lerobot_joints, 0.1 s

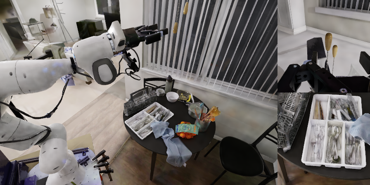R joints -2 -33 -1 -129 -5 197 5, 541 -10 1088, 99 -2 17, 2 100 -1, 76. Camera 212 -518 1229, 33 72 -61, 91 -41 0
{"j1.pos": -2.0, "j2.pos": -32.8, "j3.pos": -0.8, "j4.pos": -129.3, "j5.pos": -4.8, "j6.pos": 196.6, "j7.pos": 5.4, "grip.pos": 86}

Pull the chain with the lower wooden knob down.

{"j1.pos": -2.9, "j2.pos": -32.2, "j3.pos": -0.1, "j4.pos": -128.6, "j5.pos": -4.3, "j6.pos": 197.1, "j7.pos": 5.5, "grip.pos": 86}
